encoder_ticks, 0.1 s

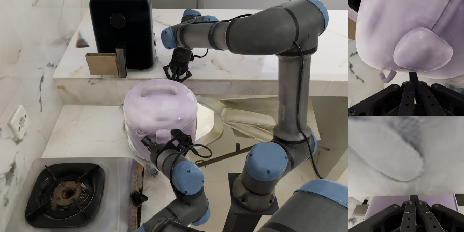R joints -144 -109 -96 -88 123 41, 299 -701 -14, 24 59 -77, -96 26 -10, 0. L joints -139 -126 -104 20 80 68, 379 -399 -9, 43 -75 -50, -61 16 -78, 0. Camera 279 197 761, 1 -69 -73, -100 -2 0
409,807,952,1051,3445,2520,0,467,613,868,2272,2959,2822,0

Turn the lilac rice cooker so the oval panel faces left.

409,807,952,1051,3445,2520,0,465,611,872,2270,2961,2821,0
